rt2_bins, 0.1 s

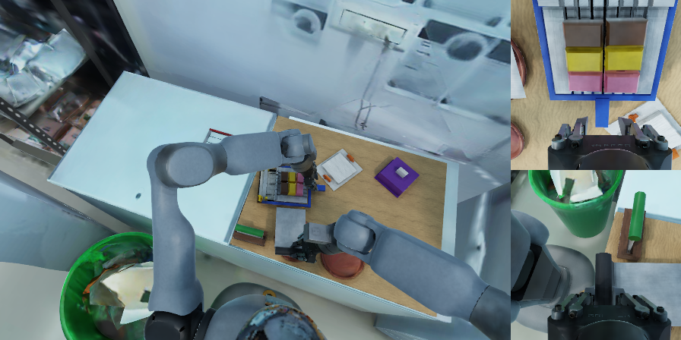R 268 -9 144, -15 37 -92, 97 25 -6, 24. L 545 -33 90, 10 -42 -90, 97 23 0, 45. Camera 104 57 1068, 39 14 -91, 33 -95 0

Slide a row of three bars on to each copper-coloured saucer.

0 128 128 128 128 128 128 255 129 128 128 128 128 128 142
